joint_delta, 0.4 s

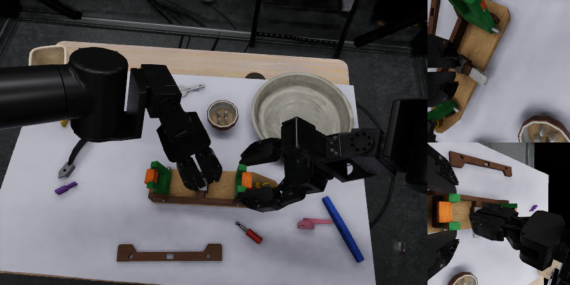R joints -125 -40 153 -119 -76 -8 17, 366 -18 122, 0 74 -67, 100 0 0, 55. L joints -103 37 -121 -99 -160 13 59, 371 55 86, -27 -28 -92, 47 -87 13, 5. Camera 155 21 759, 41 3 -91, 7 -100 0

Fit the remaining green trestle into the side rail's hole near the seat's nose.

R501502499503499500504464 L503499496499496494499499
